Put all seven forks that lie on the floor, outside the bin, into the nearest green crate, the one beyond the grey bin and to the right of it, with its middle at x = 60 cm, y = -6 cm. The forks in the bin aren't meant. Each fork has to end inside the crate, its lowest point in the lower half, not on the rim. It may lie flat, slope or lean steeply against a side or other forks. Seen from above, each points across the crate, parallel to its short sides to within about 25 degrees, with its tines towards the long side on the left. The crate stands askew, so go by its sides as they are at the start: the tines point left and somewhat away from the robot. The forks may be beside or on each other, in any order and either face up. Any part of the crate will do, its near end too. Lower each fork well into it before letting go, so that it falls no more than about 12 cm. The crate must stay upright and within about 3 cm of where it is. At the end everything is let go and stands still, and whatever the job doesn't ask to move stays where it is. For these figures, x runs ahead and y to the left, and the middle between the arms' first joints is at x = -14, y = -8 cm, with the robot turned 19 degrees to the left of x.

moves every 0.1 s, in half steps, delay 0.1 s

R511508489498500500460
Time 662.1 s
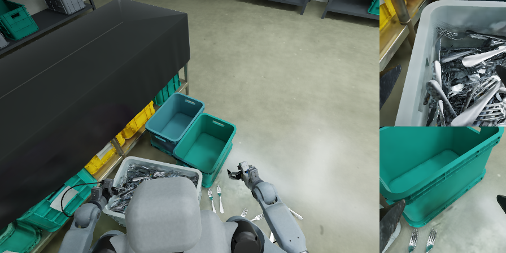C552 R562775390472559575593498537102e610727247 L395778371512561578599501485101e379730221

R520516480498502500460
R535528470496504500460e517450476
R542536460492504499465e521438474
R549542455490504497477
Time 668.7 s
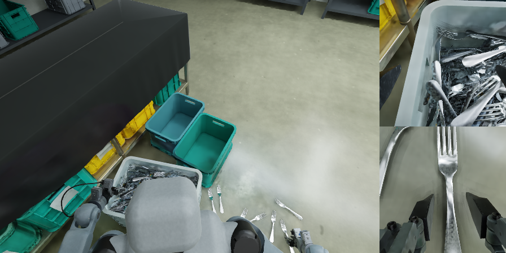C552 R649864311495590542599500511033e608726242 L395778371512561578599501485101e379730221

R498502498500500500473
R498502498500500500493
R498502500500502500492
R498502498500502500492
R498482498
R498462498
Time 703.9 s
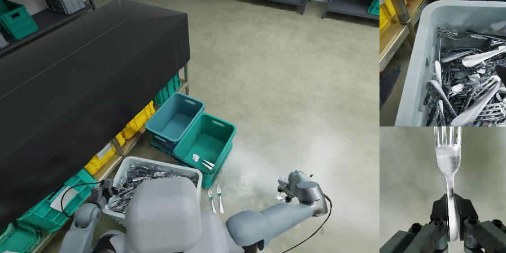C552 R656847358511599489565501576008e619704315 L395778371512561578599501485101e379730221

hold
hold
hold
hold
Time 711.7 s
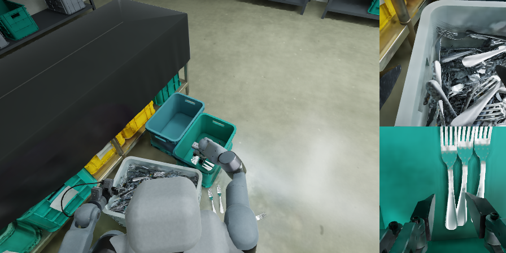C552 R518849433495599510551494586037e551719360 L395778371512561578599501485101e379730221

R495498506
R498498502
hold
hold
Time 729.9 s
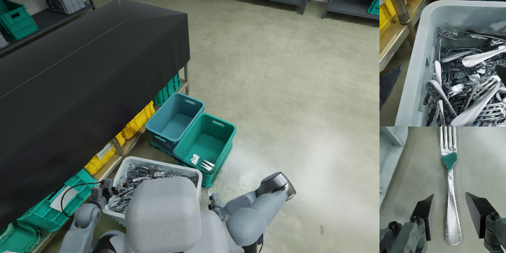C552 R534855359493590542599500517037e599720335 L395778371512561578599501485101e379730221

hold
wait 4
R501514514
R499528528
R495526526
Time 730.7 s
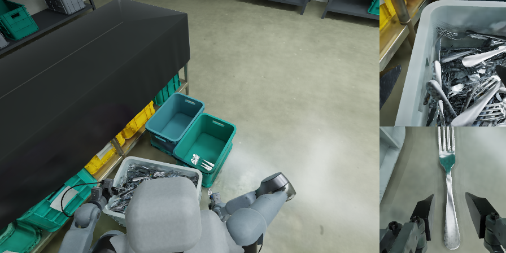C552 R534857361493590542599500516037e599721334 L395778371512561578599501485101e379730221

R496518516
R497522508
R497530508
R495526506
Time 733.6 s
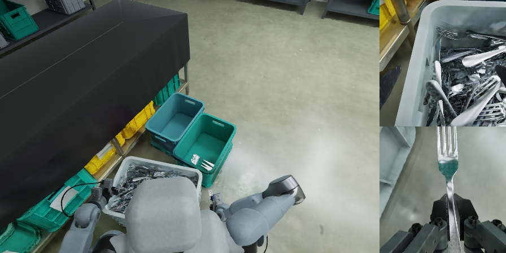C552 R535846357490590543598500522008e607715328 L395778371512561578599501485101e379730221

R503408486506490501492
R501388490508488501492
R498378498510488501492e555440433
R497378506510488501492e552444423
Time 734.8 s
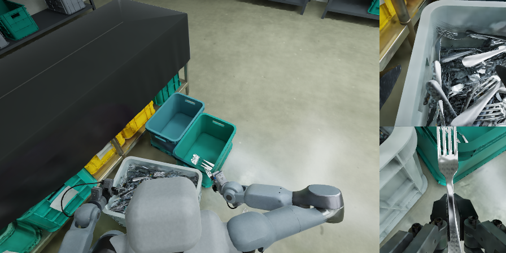C552 R533792374481584551587490548008e624691308 L395778371512561578599501485101e379730221

R476484574501486492492
R476486576499486492492
R472490575499484492492
R472494575499484492492
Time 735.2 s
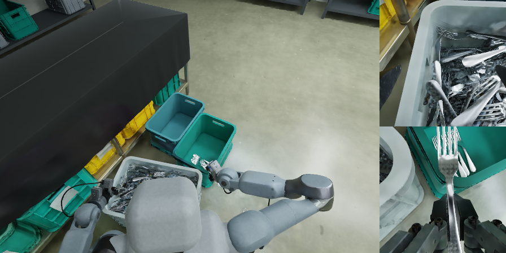C552 R528790387480586548580486558008e619691319 L395778371512561578599501485101e379730221

R472498573497484490492
R472500573497486490492
R470504573499484490492e448470575
R470508571499484488492e439456578
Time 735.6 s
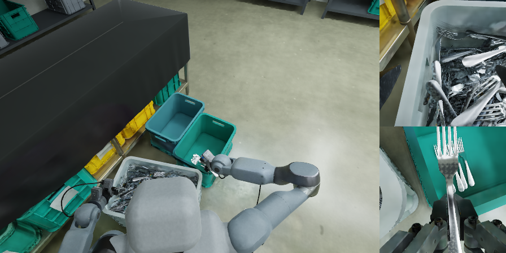C552 R521790400480588543571483568008e611690332 L395778371512561578599501485101e379730221

R476512572499484486492
R476516572497484488492
R483526569497486488492e429468563
R486530571501488488492
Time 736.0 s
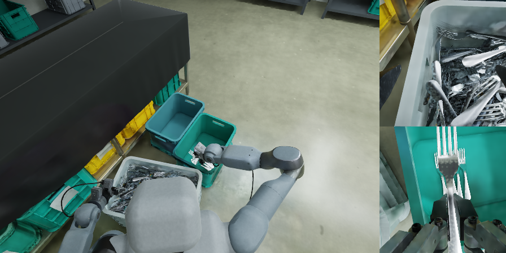C552 R514793413482591539560479577008e598684346 L395778371512561578599501485101e379730221

R493540566501490490492
R498548560499492492492e433490543
R505558551499494492492e433492539
R513558550501496492492
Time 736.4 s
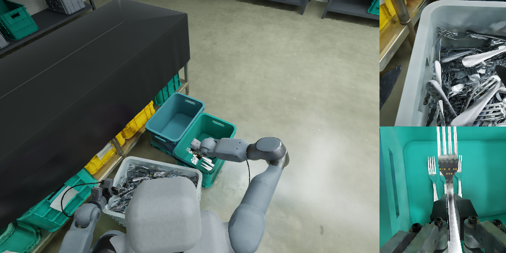C552 R511801424484592537552476582008e585682355 L395778371512561578599501485101e379730221

R517560544499498494492
R518566536497498494492e447518525
R516566536e443518524
R520566534499498494492
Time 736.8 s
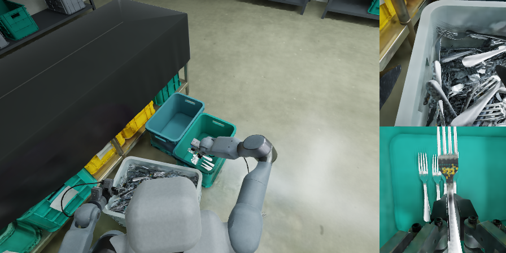C552 R513813432487593535549475584008e575685361 L395778371512561578599501485101e379730221

R525568531497498494492
R521568532499500494492
R519568530499500494492
R517568526
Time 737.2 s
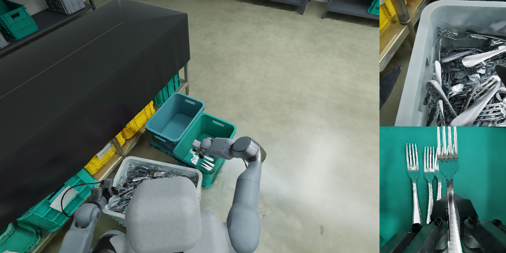C552 R516827438490594533547475585008e566693363 L395778371512561578599501485101e379730221

R515564526499500494492
R514556522499500494492
R506544517
R510536515500500496492
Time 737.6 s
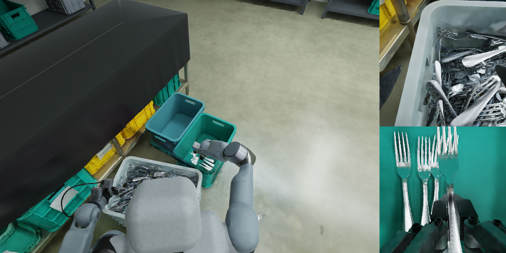C552 R518839442492594532546475585008e557703364 L395778371512561578599501485101e379730221

R507530513
R499524510
R501520508
R503516506500498498492
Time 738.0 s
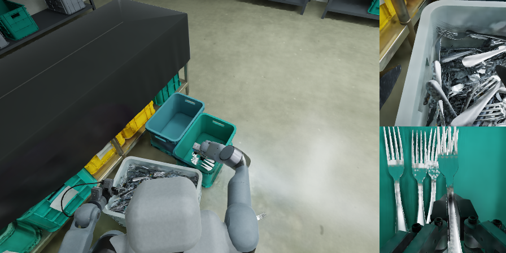C552 R519845444494595532545474585008e553709363 L395778371512561578599501485101e379730221

R501514506
R499514506
R500510504502500498492
R498508504502500498530
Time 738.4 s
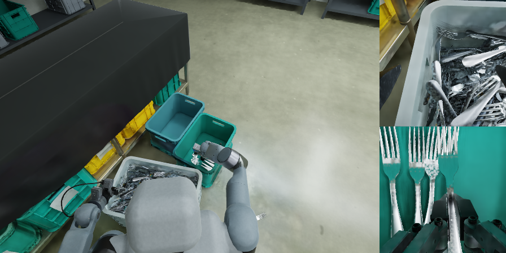C552 R520847445494595532544474586008e551712363 L395778371512561578599501485101e379730221

R496508502500500498530
R498508500500500500525
R500504500500500500508
hold
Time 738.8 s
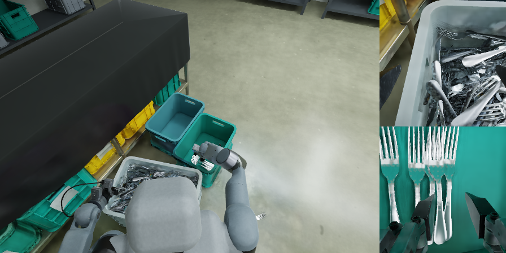C552 R520849445495595532544473586037e550713362 L395778371512561578599501485101e379730221

hold
hold
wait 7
R501472492498500502500
R502444484496502504500
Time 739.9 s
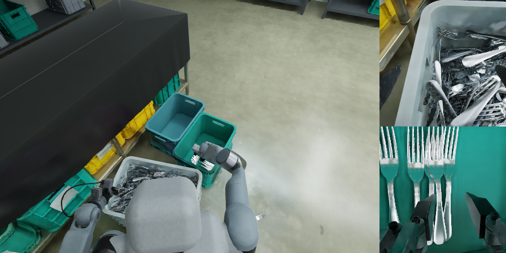C552 R520848444495595532544474586037e551711362 L395778371512561578599501485101e379730221

R509410471495504508500
R509394455497504510500
R509394437497504512500
R504398428495504512500
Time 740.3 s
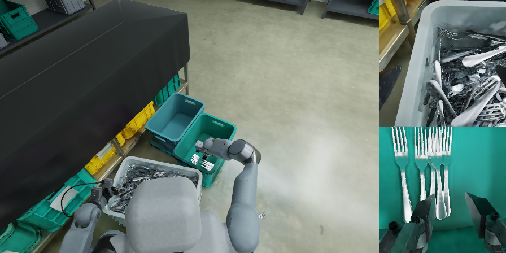C552 R524831438492595530548477585037e565695363 L395778371512561578599501485101e379730221

R510402423495506510500
R512402423499508510500
R515406419499510514500
R515408415496512516500
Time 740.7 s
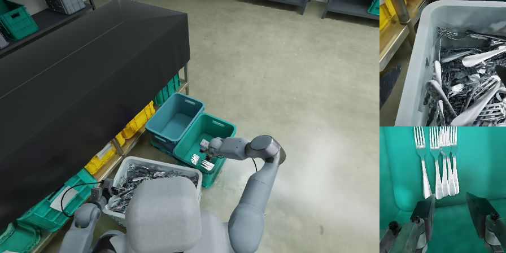C552 R528812424488595529555482582037e585679355 L395778371512561578599501485101e379730221

R523416412497520514500e580438430
R526426406496526516500e576444424
R527456412497524512500
R526480424497522510500
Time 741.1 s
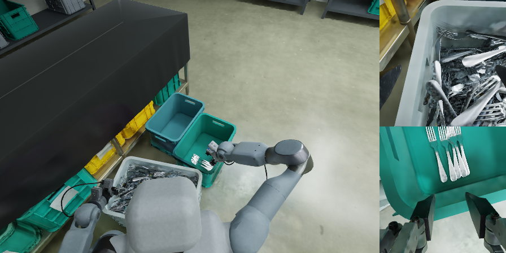C552 R534797407483594529569490572037e601669342 L395778371512561578599501485101e379730221

R522498428495522510500
R527508433493524507500e528492463
R527520434493524505500e519492472
R531524439494524503500
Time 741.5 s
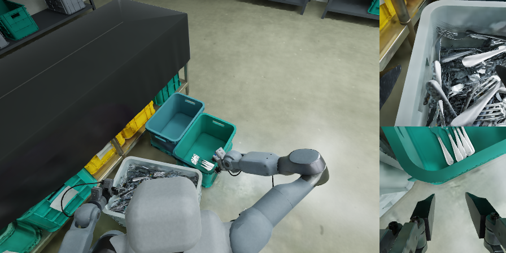C552 R540797393483594529581496558037e610669331 L395778371512561578599501485101e379730221

R529532437493524505500
R526536440493524505500
R527540438492526503500
R524540442492526503500
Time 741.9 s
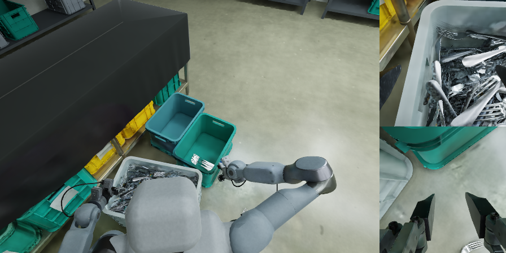C552 R547804382486595528590500543037e615672325 L395778371512561578599501485101e379730221

R522544442492524503500
R526546442494524503500
R524546444494526503500
R524546442492526501500
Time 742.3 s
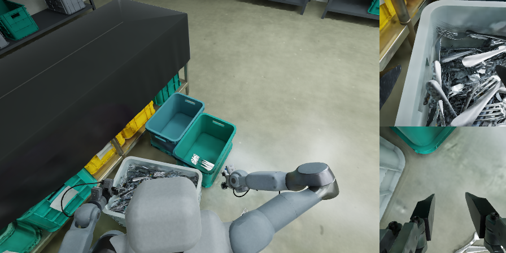C552 R552812371489596526597504525037e617677322 L395778371512561578599501485101e379730221

R524546446492526501500
R524548444492526503500
R526550446492526501500
R528550449492526499500
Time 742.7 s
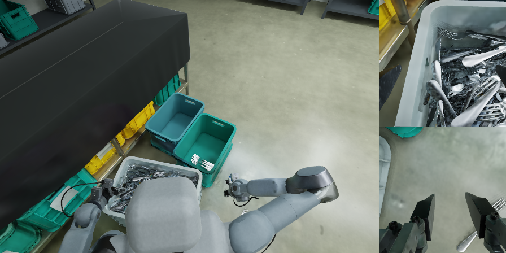C552 R557822361492597523600506506037e618681321 L395778371512561578599501485101e379730221

R526548448492526499500e505532488
R526546448492526499500e507532487
R528546449494528499500
R528546449494526499500
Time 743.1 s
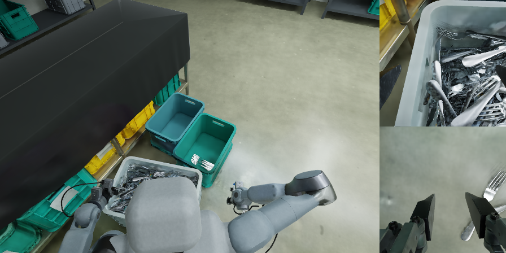C552 R562831351497598519599506487037e619687320 L395778371512561578599501485101e379730221

R526546446492526499500
R525546450492526499500
R525548452494526499500
R525548452494526499500
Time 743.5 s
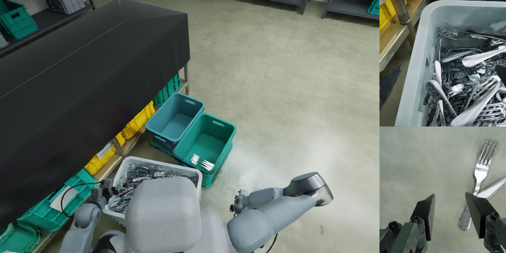C552 R567841340500599515594504467037e618692321 L395778371512561578599501485101e379730221

R515530469496516500500
R512526477496512498500
R512530479496514498500
R513530475496514500500e501524492
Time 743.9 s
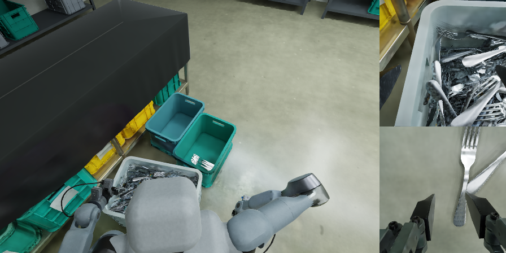C552 R570848333503599511589502455037e617697321 L395778371512561578599501485101e379730221

R510520483498510500500e503518488
R509516487498510500500
R507516491500508500500
R507514493500506498500
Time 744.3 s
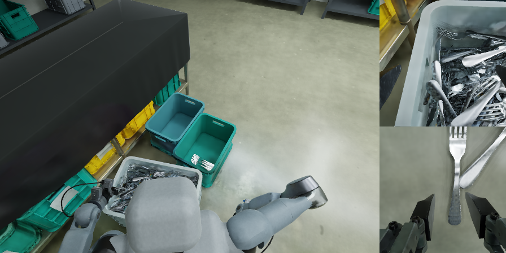C552 R572852330504599509586502449037e617700321 L395778371512561578599501485101e379730221

R505512490498506498500
R503512494498506500500
R503512494500506500500
R505512494500506500500
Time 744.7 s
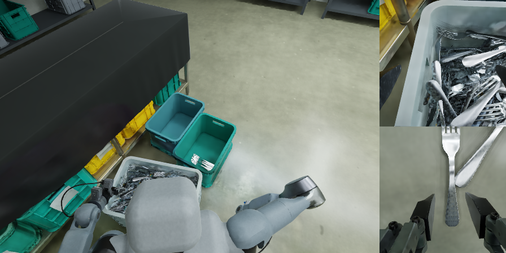C552 R573855328505600508584501445037e616702321 L395778371512561578599501485101e379730221

R503508494
hold
Re505504490
Re505502490
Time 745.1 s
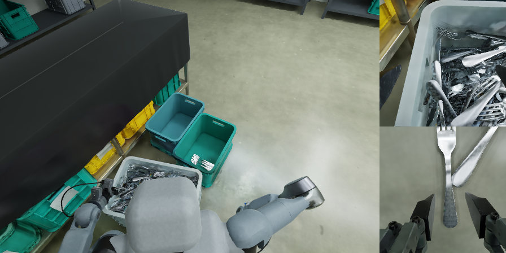C552 R573856327505600508583501444037e616703321 L395778371512561578599501485101e379730221

hold
hold
hold
hold
hold
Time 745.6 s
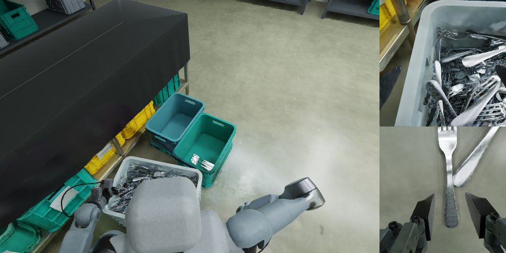C552 R573856327505600508583501444037e616704321 L395778371512561578599501485101e379730221

hold
hold
R493518489
R486536480
R486542480
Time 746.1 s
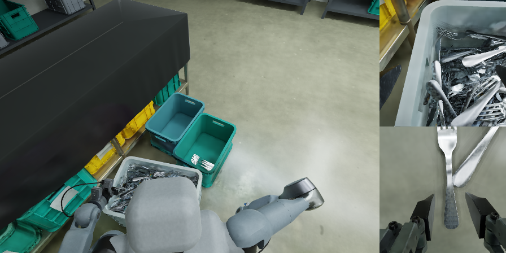C552 R572858326505600508582501443037e616705321 L395778371512561578599501485101e379730221

R493538489
R498526496e495526493
R500518498e499520488
R500510500500502500462
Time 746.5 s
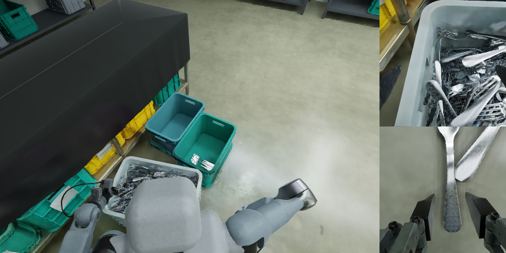C552 R571865324505600508583501444037e613711322 L395778371512561578599501485101e379730221

R500504500500502500462
R498500502500500500474
R498500502500500500485
R498500500500500500485
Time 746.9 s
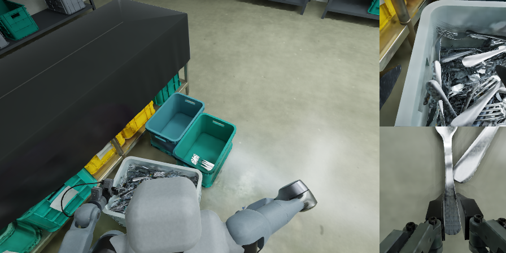C552 R571865324505600508582500443016e613711321 L395778371512561578599501485101e379730221

R498500500500500500485
R498480502
R498460502
R493430513502494500490
R486410523504486498490
R479430526504488500490e525460471
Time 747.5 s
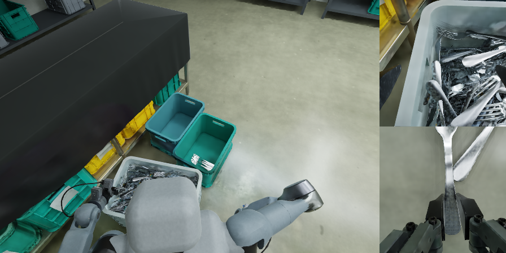C552 R572856326507599509584499446016e616706319 L395778371512561578599501485101e379730221

R480458520502492502490e514482477
R491482511
R496492504
hold
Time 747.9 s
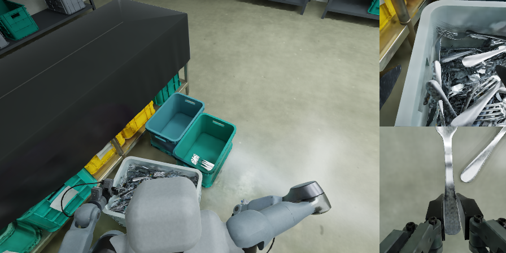C552 R569848329506599510587500450016e619701316 L395778371512561578599501485101e379730221

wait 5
R490480519502494498490
R482458538506490499490
R467436563508484499490
R462424576510480497490
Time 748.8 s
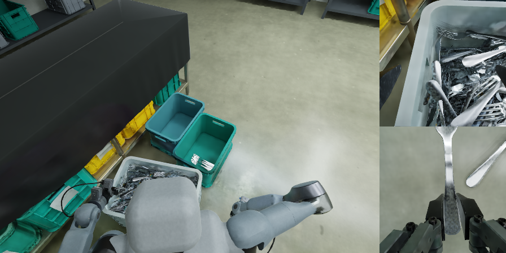C552 R567842334507599513589500455016e620699315 L395778371512561578599501485101e379730221

R454418590512480499490
R457420586512480499490e505484494
R456418588512478499490e505488494
R455418586512480499490
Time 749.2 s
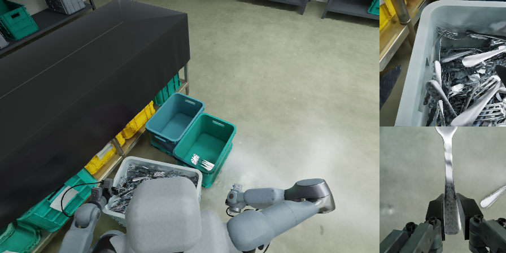C552 R560827350506598521595500470016e621694316 L395778371512561578599501485101e379730221

R455416586514478497490
R453416583512476497490
R449416581512474499490
R449414583514472499490e495492512
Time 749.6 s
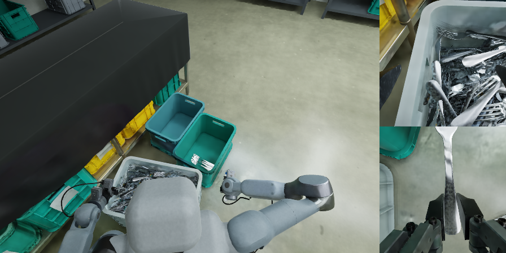C552 R551810367504596529599500486016e620691318 L395778371512561578599501485101e379730221

R447420583512470497490e490496519
R443424586510468497490
R452442577508472497490
R463458568508476497490
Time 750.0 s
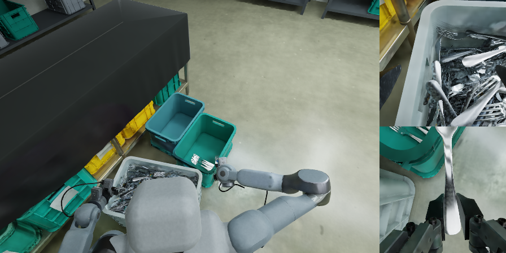C552 R541795382499593536600498509016e618689322 L395778371512561578599501485101e379730221

R463474560506476497490
R461478562505476494490
R461484562505474494490
R461486564505474494490
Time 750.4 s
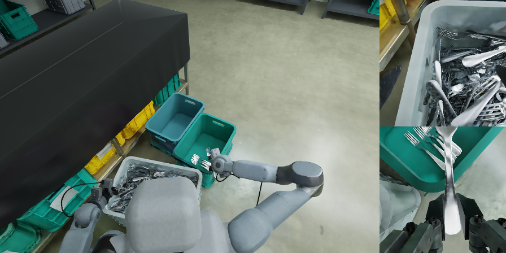C552 R533789394494592539596494528016e613687330 L395778371512561578599501485101e379730221

R465498565505474494490
R463504566505472494490
R469518563503474492490
R471524563503474490490e448478553
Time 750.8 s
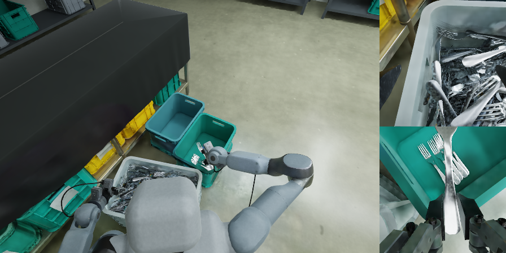C552 R524789407489591540588490547016e606686338 L395778371512561578599501485101e379730221

R480540556501474490490e446474553
R490546555503476488490
R499558548501480488490
R498564540497480490490
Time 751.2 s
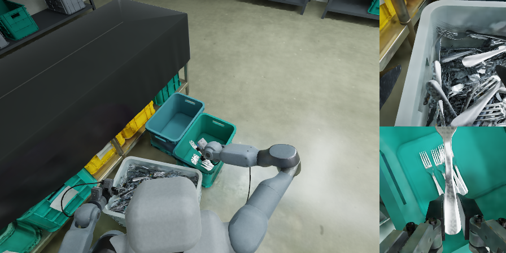C552 R519796418488591540576483563016e596684348 L395778371512561578599501485101e379730221

R504568535495484489490e439494542
R509568533495486489490e435490541
R513566534495486489490
R516566536493490491490
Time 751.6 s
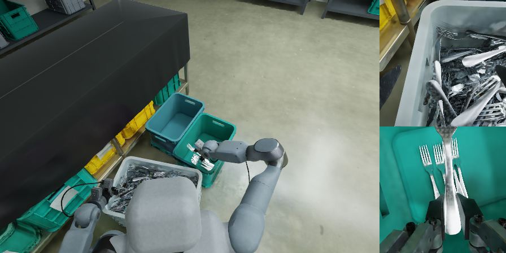C552 R518810424488593535565481573016e584685356 L395778371512561578599501485101e379730221

R515570530491492491490
R513570530491492491490e424516532
R511572527491492491490e418520530
R517570528491492489490
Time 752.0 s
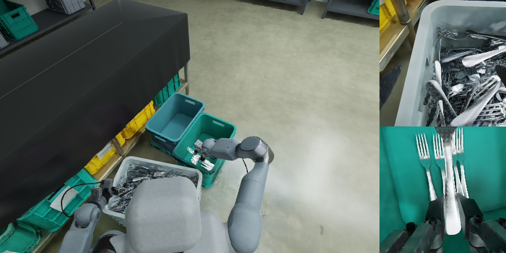C552 R519824429491596527559483579016e572689362 L395778371512561578599501485101e379730221

R517570526493494491490
R514568522493496493490
R510544515494498495490
R508536515498498496490
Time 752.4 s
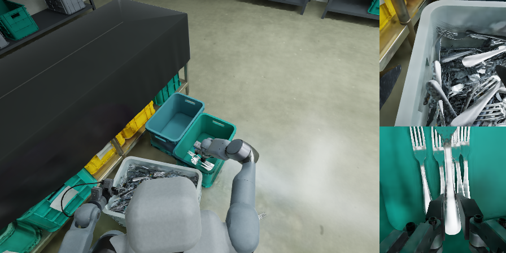C552 R521837432495598520554486583016e560698364 L395778371512561578599501485101e379730221

R504536515498498496490e456530501
R501540506496498496490e454534501
R503530508
R507524509498498498490
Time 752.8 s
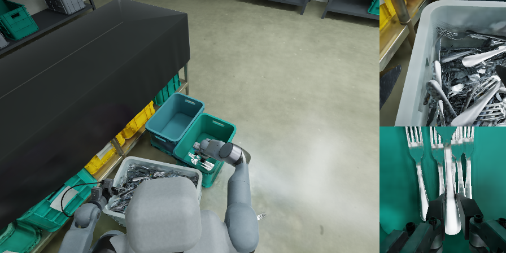C552 R522843434497598518553486584016e552704365 L395778371512561578599501485101e379730221

R504520504
R499518506
R500516504500500498490
R498516504
